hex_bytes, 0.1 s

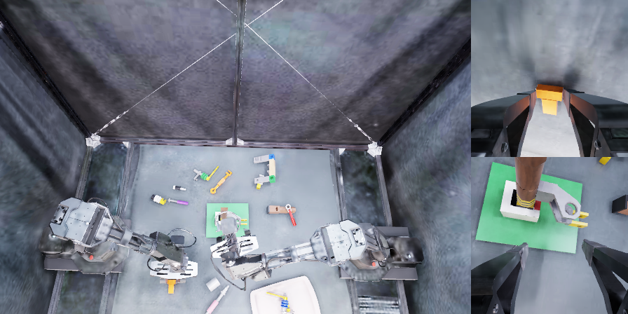R 31 1169 254, 3 76 65, 96 -19 18, 59. L -189 1238 103, -19 96 -20, 98 20 1, 29. Camera 1256, 2 90 42, 100 -3 0

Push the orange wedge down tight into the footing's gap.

8008008008008008000007EE7DF7878088127E5FFF
